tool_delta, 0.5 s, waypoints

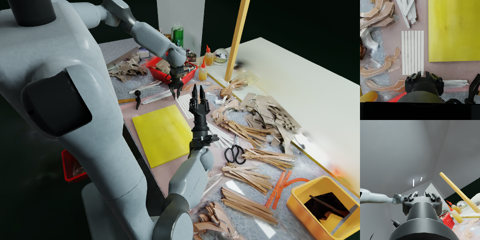R 77 488 633, -4 -53 84, 82 47 34, 33. L -26 771 890, 0 100 0, -92 0 -40, 21. Camera 791, 0 74 67, 100 0 0

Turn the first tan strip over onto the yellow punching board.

R500500500500500500499 L500500510500500500499
